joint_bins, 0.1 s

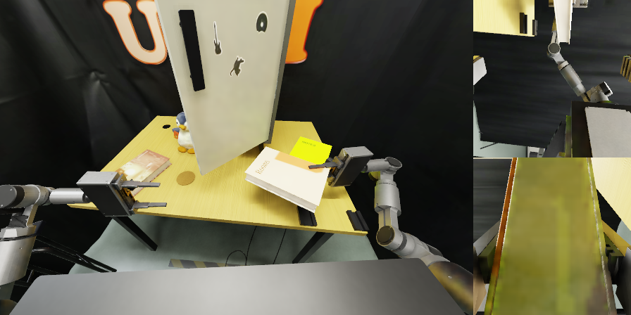R joints 138 -72 -61 -46 83 126 6, 500 -274 169, -7 100 -2, 0 -2 -100, 41. L joints -96 -65 80 -117 -110 89 -36, 419 230 178, 4 -99 -11, 4 -11 99, 92. Torso joints 487. Base. Head -2 42. Camera 142 -3 578, 74 -2 -67, -4 -100 -1

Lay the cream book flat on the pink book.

127 126 128 124 129 129 131 0 125 126 132 131 128 129 130 255 128 128 128 128 128 128
